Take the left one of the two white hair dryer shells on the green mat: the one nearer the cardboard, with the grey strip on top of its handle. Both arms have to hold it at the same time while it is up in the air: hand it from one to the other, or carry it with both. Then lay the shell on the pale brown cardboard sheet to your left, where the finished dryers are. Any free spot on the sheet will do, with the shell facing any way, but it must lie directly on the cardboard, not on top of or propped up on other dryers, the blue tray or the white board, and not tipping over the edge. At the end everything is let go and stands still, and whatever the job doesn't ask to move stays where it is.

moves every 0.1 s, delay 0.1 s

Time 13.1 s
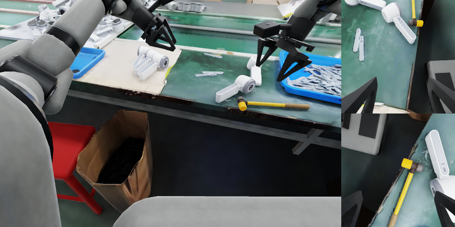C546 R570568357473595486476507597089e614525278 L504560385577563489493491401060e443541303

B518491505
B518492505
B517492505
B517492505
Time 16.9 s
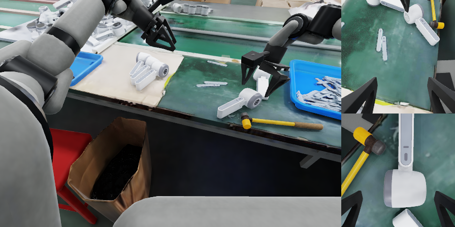C546 R570588363479595477451510587089e605525288 L504560385577563489493491401060e443541303

R498496504
R498498502
R499499502
R500499501
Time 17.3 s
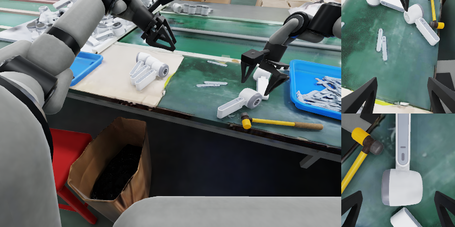C546 R569587364478595479451508587089e605525288 L504560385577563489493491401060e443541303

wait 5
R500510501500500501500
R499518502
R499517500
R500517498
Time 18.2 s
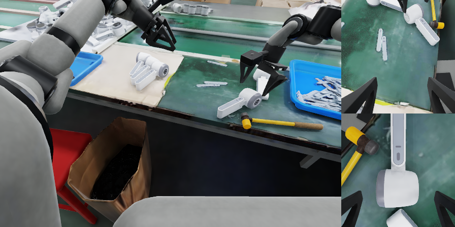C546 R569590365476595480451507587089e604526289 L504560385577563489493491401060e443541303

R501515499e495498503
R501515499e493496504
R500512498
R497504501
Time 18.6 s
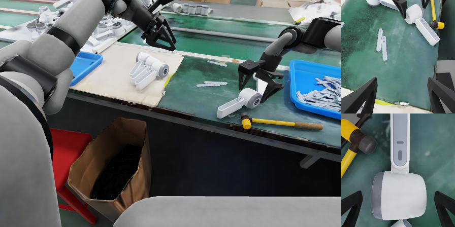C546 R569596365477595479452508587089e603527290 L504560385577563489493491401060e443541303

R498505500
R500508499
R501510499
R500510498499500500500e495498503
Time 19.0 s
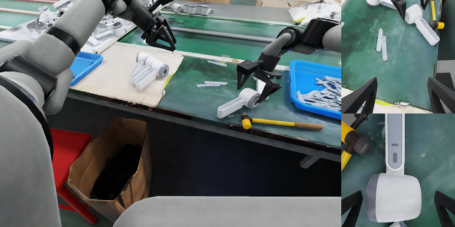C546 R569596365476595480451506587089e603527290 L504560385577563489493491401060e443541303

R500508498e495497503
R500504498
R498498501
hold
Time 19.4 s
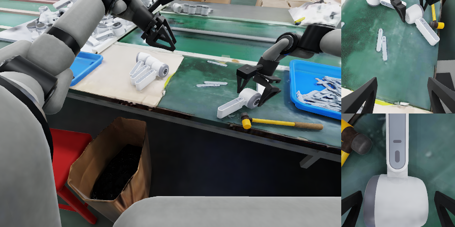C546 R569599365477595479451508587089e602526291 L504560385577563489493491401060e443541303

hold
hold
R499500499500500500460
R500500499500500500460
R501500500500500500460
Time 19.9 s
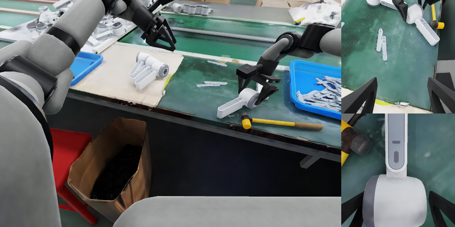C546 R569599365477595479451507587054e602526291 L504560385577563489493491401060e443541303

R500500500500500500460
R500501499499500500460
R501501499499500500460
R500501499499500500460
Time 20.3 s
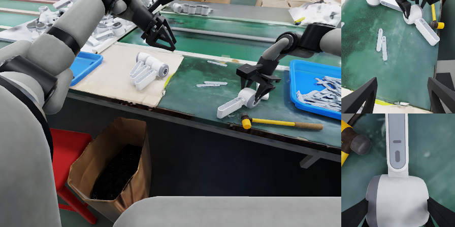C546 R569599365477595479451507587051e602526291 L504560385577563489493491401060e443541303

R500487500
R500475500
R496461505501503500490
R491454509501507500490
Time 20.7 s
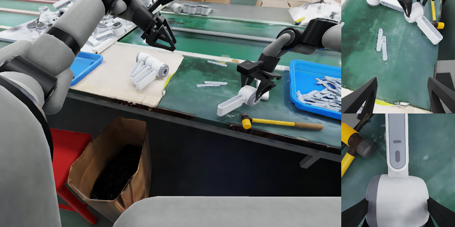C546 R568592365476595479453507588051e601523290 L504560385577563489493491401060e443541303

R483461513501512499490
R477472516500516499490
R471480517500517500490e481485508
R470483517500516500490e479485510
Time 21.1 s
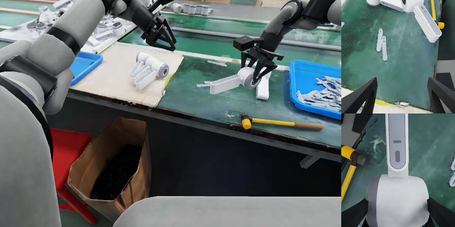C546 R560580371472595484472508596051e598517291 L504560385577563489493491401060e443541303

R475482518501516499490
R479482517501514500490
R485488512501510500490
R488491510501509500490
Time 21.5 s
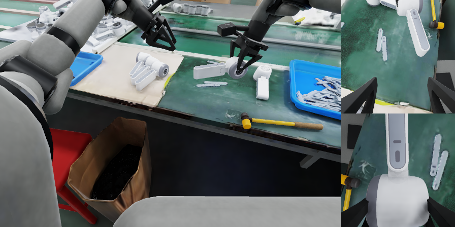C546 R552574376470595490491508599051e591514294 L504560385577563489493491401060e443541303

R490491509500508500490
R491491508501507500490
R492492507501505500490
R495495505501503500490
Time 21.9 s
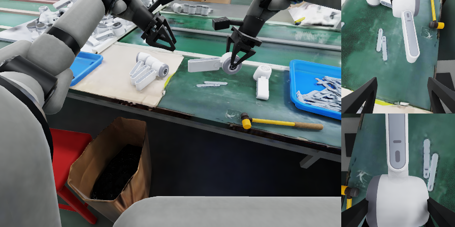C546 R548572379469595493500508600051e588513296 L504560385577563489493491401060e443541303

R495495504500503500490
R496495505500505500490e491493501
R495493506501505500490e490493501
R495494506501504499490
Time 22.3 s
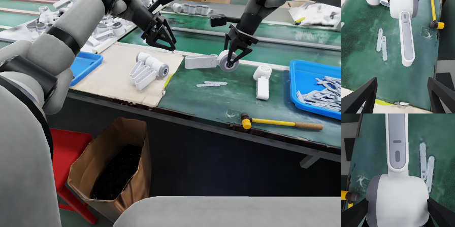C546 R546571380469595494505508600051e586512297 L504560385577563489493491401060e443541303

R496496504
R499498502
R501498501
R501498501
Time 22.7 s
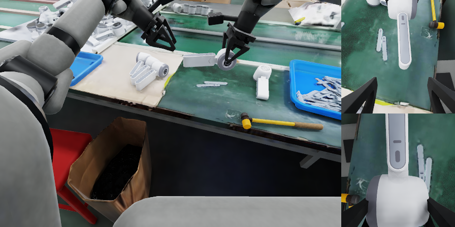C546 R545570381469595494506508599051e584511297 L504560385577563489493491401060e443541303

R501498502
R501498502
R501498501
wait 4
L512508496501499499500
L521514493
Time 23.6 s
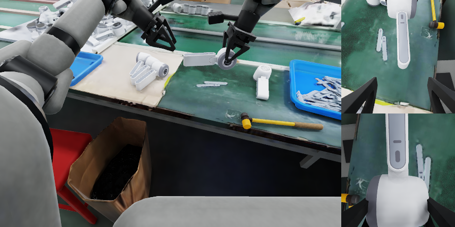C546 R545570381469595495507508599051e584511297 L505559385577564491494493400060e443541303

L518515493499499499500
L513516496e498501498
L514513497500498500500e499499499
L513511498
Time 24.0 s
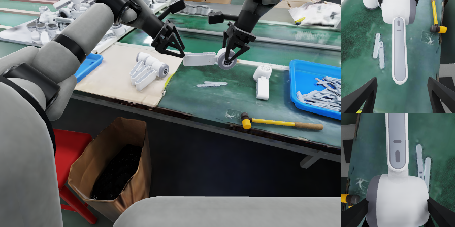C546 R545570381469595495507508599051e584511297 L513566382577563490494492401060e442544303

L511506499
L508507499
L508508498
L507509499
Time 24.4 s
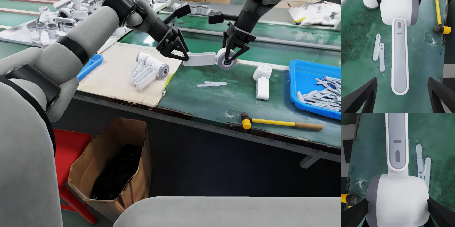C546 R545570381469595495507508599051e584511297 L516567382577563492495494400060e443544303

L507508499
L507508499
L507508499e501498500
L506507500e501497500
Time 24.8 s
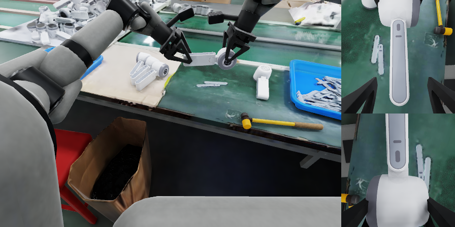C546 R545570381469595495507508599051e584511297 L518570381577563491495493400060e443545303

L502503501500499499460
L500497503501499499460
L500498502501499499460
L501499500500500500475
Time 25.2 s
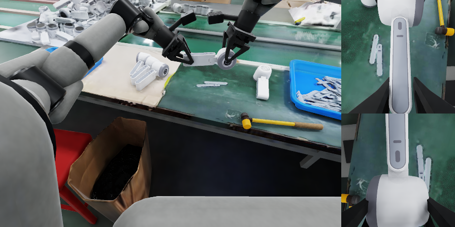C546 R545570381469595494506508599051e584511297 L519571382577563493496493400021e444545303

L502499498500501500481
L501499499500501500481
L501499499500500500481
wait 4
R501500501500501500534
R501500501500501500534
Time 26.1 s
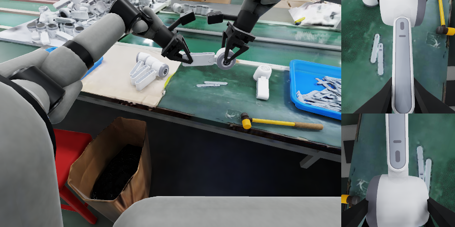C546 R544570381469595494506508599054e584511297 L519571382577563493496493400021e443545303

R500500500500500500530
R499500499500499500510 L498502502
L498502502
hold
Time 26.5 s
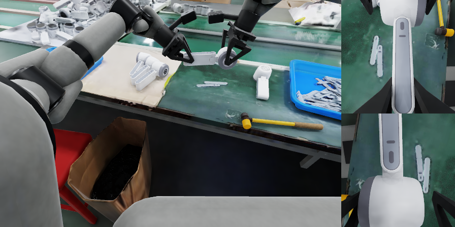C546 R545570381469595495507508599084e584510297 L519570381577563492496493400021e443544303

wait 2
R507487500 L491500501
R514474500 L482500501
R513476502 L484501500
R518481502 L475500502500498499490
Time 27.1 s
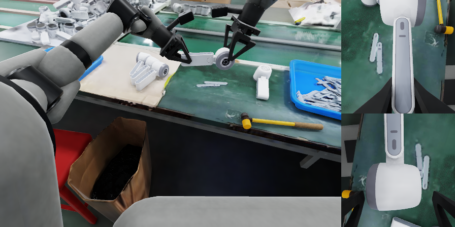C546 R548562382468595497507506600084e585509296 L515571382577564493497493400021e441544302

R523484499 L468500502500497499490
R519488499 L473501501500497500490
R518492500 L472501502500494500490
R514495498 L470499503500491499490
